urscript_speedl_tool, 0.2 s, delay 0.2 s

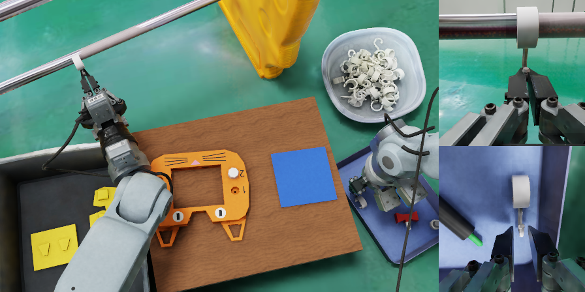R 324 1165 331, -8 100 5, -86 -4 -51, 16. L -270 881 490, -46 1 89, 89 -2 46, 4. Camera 1193, 0 94 35, 100 0 0

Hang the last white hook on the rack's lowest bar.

speedl(in_tool([0.000, 0.000, 0.020, 0.00, 0.00, 0.00]), a=5) # right
rq_move(218) # right
speedl(in_tool([-0.002, 0.002, 0.026, 0.00, 0.00, 0.00]), a=5) # left
rq_move(255) # left
